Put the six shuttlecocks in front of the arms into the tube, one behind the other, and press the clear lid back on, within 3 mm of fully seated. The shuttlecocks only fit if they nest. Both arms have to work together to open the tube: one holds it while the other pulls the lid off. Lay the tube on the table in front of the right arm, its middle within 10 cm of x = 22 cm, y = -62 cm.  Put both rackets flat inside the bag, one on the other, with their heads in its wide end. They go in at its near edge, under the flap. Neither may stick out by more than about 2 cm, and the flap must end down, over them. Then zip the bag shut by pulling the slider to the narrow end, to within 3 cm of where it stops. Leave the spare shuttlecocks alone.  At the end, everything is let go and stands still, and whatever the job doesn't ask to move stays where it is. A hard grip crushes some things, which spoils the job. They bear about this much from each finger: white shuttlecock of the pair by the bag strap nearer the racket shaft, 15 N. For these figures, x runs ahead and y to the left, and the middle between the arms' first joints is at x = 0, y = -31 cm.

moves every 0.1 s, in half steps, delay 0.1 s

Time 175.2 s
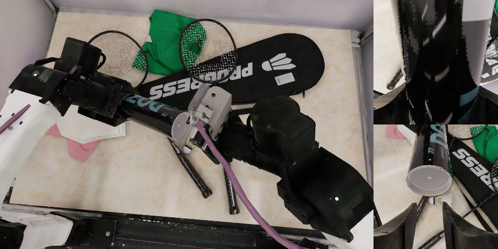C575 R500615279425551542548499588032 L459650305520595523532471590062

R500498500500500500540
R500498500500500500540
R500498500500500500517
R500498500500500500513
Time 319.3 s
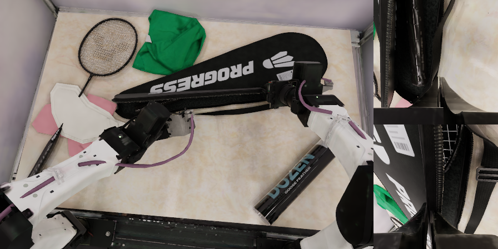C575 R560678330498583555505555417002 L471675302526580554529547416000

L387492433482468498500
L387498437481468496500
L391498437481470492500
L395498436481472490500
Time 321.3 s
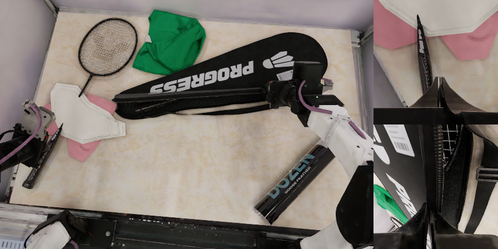C575 R560678330498583555505555417002 L395668281514586549588512455000

L486508485494500482500
L484508485492496483500
L486510485492496483500
L497508486494498482500
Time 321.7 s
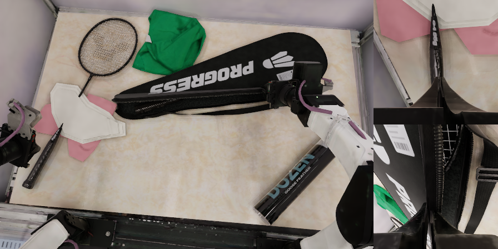C575 R560678330498583555505555417002 L388669281515586549590508458000

L503506488494500484500
L507506487494500484500
L507504487494500484500
L507504487494498484500
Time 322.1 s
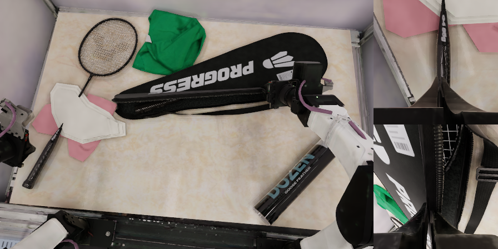C575 R560678330498583555505555417002 L384670281516586548591506460000

L507504485494498484500
L515504486495500486500
L519504486495502486500
L525504487495502486500
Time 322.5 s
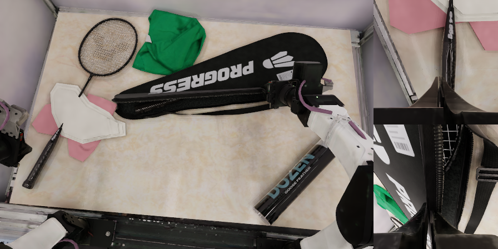C575 R560678330498583555505555417002 L382670281516586548592504462000

L525504487497502486500
L525504487497502486500
L525502487497502488500
L523504488495502488500
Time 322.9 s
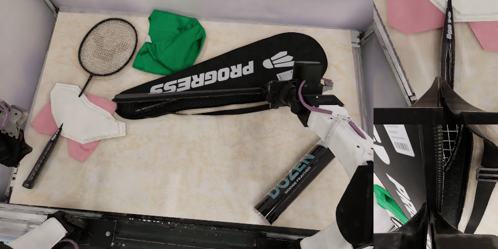C575 R560678330498583555505555417002 L383670281517586548592503462000

L517502490497502492500
L510502495
L504502498
hold
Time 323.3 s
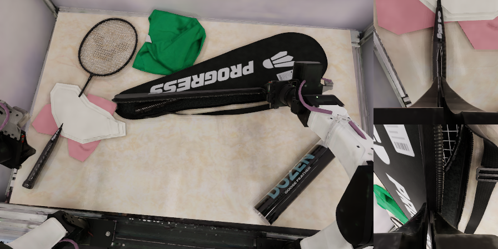C575 R560678330498583555505555417002 L385670279521586546592498461000

hold
hold
L498502500500498500540
L500502500500498500540
L500502500500498500540
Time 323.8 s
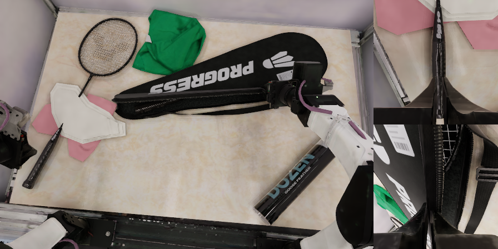C575 R560678330498583555505555417002 L385670279521586546592498461022

L500502500500498500513
L500502500500498500509
hold
hold
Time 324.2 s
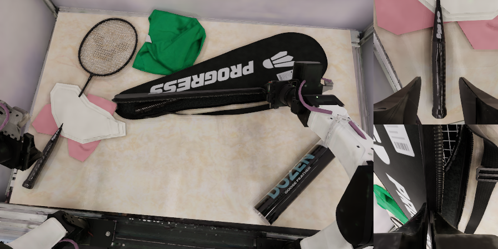C575 R560678330498583555505555417002 L385670279521586546592498461050

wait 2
L500530504496498500500
L501554506
L499556506494500499500
L497556510
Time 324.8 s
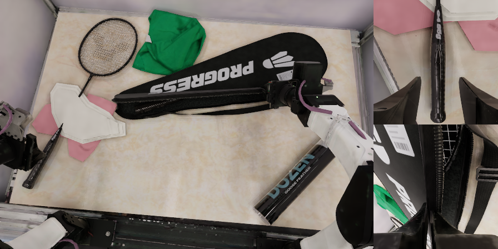C575 R560678330498583555505555417002 L385675279522586546592496462050

L494544517
L496542517
L497530512
L495524513
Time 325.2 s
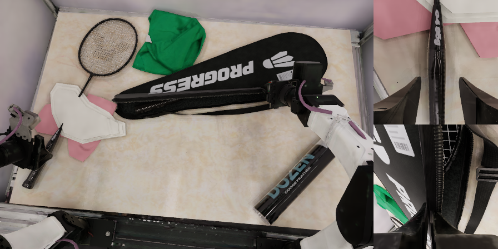C575 R560678330498583555505555417002 L386682280524586545592494462050

L495520513499500506500
L497524508
L499526506
L496526504496500504500
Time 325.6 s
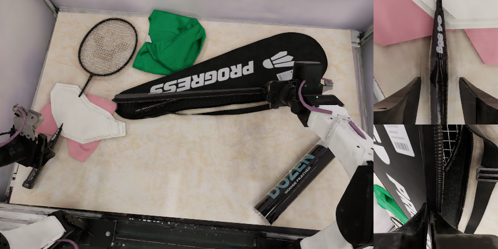C575 R560678330498583555505555417002 L386685282523586545592495462050

L496524504496500504500
L496520504496500504500
L496514502497500506500
L496510502497500506500
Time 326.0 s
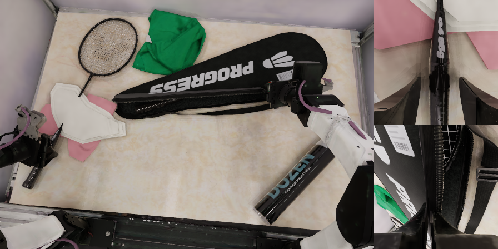C575 R560678330498583555505555417002 L386688282523586545592495462050

L496508500496500504500
L496506498496500504500
L496506498496500504500
L496506498496500504500
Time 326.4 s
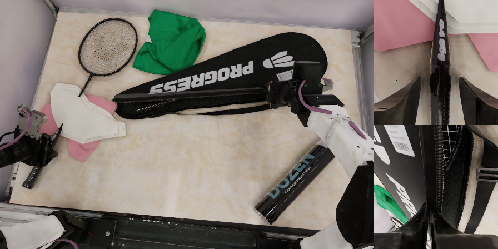C575 R560678330498583555505555417002 L386688283523586546592496462050

L498504498
L500504496
hold
hold
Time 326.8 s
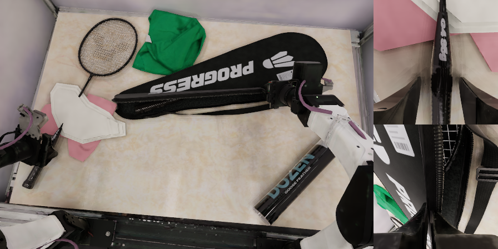C575 R560678330498583555505555417002 L386688282521587545592497462050

L500500500500500500460
L500500500500500500460
L500498502500500500461
L500498502500500500476
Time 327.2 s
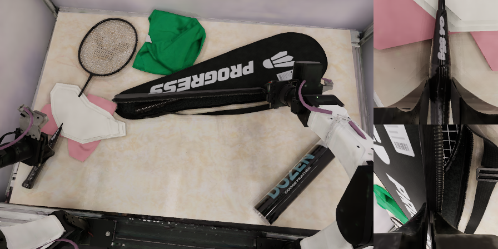C575 R560678330498583555505555417002 L386689282521587544593497462026

L500498502500500500476
L500500502500500500476
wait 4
L498462500
L498426500502500498490
L502392500504504498490
L506368497508506499490
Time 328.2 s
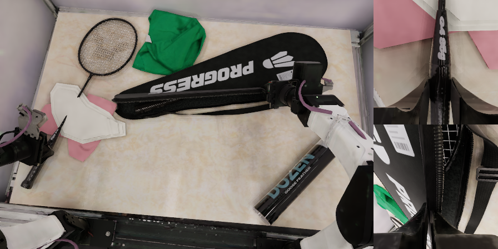C575 R560678330498583555505555417002 L386686282522588543593495462026

L536366478508522499490
L566374457506536497490
L591402441503548494490
L600424438503554492490
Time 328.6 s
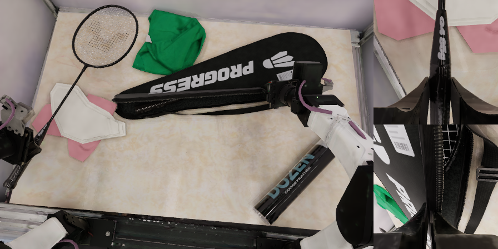C575 R560678330498583555505555417002 L388668280521587544590500456026

L590446451505548491490
L588462451505550491490
L590472451509552491490
L578478460509544491490
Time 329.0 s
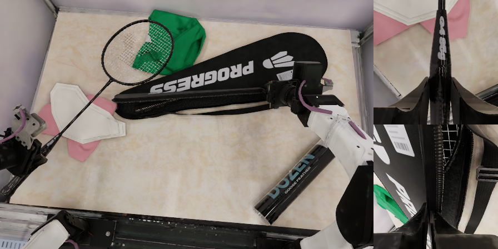C575 R560678330498583555505555417002 L398662273530588537579499438026

L588486453507546489490
L591492449505548489490
L580494456505542489490
L584504451507544489490
